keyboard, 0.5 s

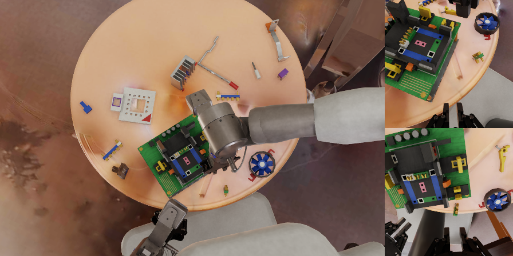R 62 1157 176, 1 99 -14, 93 4 36, 16. L -32 1237 79, 39 71 59, 83 0 -56, 12. Camera 1304, 0 97 23, 100 0 0

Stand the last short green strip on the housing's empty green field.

R> d20 f74 s14 k1 e24 l2 x1 L> x1
